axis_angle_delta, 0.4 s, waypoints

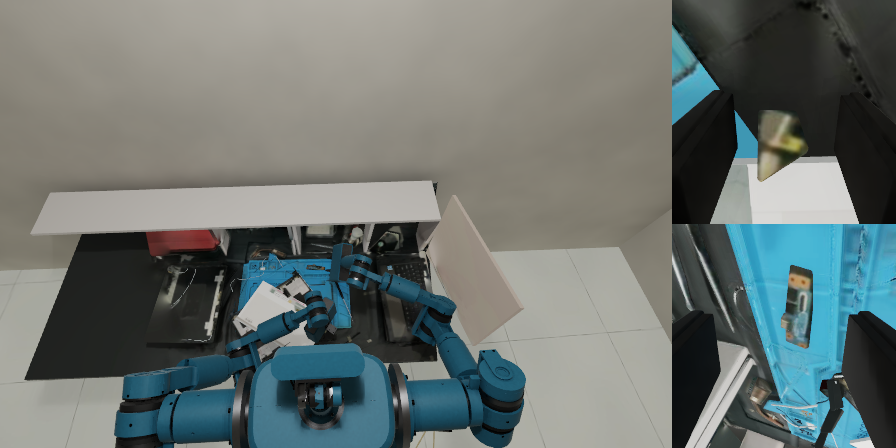R 566 -33 90, 39 37 -85, -92 16 -35, 44. L 317 -4 19, -8 -10 -99, -83 55 1, 37. Camera -85 -18 1400, 54 -3 -84, -4 -100 1

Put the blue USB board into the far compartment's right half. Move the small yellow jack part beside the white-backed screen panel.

right position: -0.1 -0.1 0.0; rotation: 0.39 0.90 -0.20 0.2; gripper: 4.5
left position: 0.0 0.1 -0.1; rotation: -0.29 0.11 0.95 0.5; gripper: 3.6
